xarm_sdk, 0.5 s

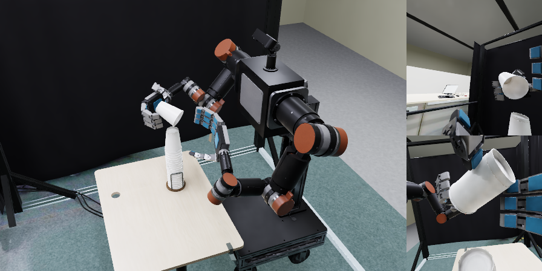R 501 -96 513, -38 93 2, -69 -29 67, 53, tips -99 -58 141, -113 -131 143, -81 -140 137, -54 -156 134. L 435 149 473, 94 -32 11, -31 -70 64, 144, tips -104 36 147, -157 205 127, -127 222 126, -95 235 127. Camera 870 1474 1454, -28 -78 -56, -94 34 0
right.set_servo_cartesian([501.3, -96.4, 513.5, 88.4, 48.2, -159.0])
right.set_gripper_position(319)
right.move_thumb(-99.1, -57.6, 140.8)
right.move_index(-112.6, -131.0, 142.8)
right.move_middle(-81.0, -139.9, 137.4)
right.move_ring(-54.3, -155.9, 134.2)
left.set_servo_cartesian([435.4, 149.0, 473.0, 80.3, -49.3, 78.6])
left.set_gripper_position(847)
left.move_thumb(-104.5, 35.8, 147.0)
left.move_index(-157.1, 204.8, 126.9)
left.move_middle(-126.9, 221.7, 126.1)
left.move_ring(-94.6, 234.5, 126.8)

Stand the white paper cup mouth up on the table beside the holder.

right.set_servo_cartesian([541.1, -77.9, 518.3, 55.4, 32.5, -177.5])
right.set_gripper_position(315)
right.move_thumb(-99.4, -57.2, 141.0)
right.move_index(-112.8, -131.2, 142.8)
right.move_middle(-81.2, -140.1, 137.5)
right.move_ring(-54.6, -156.3, 134.4)
left.set_servo_cartesian([422.9, 53.8, 527.1, 71.3, -44.7, 80.5])
left.move_thumb(-104.4, 35.5, 147.1)
left.move_index(-156.9, 204.6, 127.0)
left.move_middle(-126.8, 221.5, 126.2)
